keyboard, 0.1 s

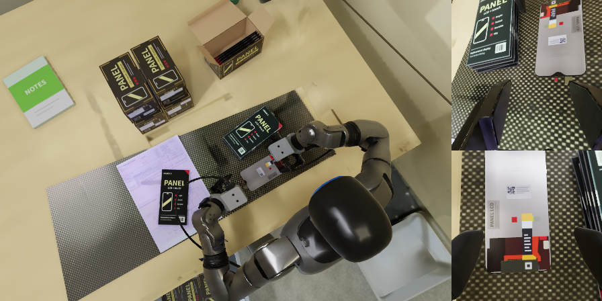R 150 975 204, -52 80 -30, -49 1 87, 81. L 26 942 121, 49 60 64, 55 36 -76, 53. Camera 1013, 0 97 23, 100 0 0

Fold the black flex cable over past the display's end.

L> d14 f7 w9 k1 q1 l6
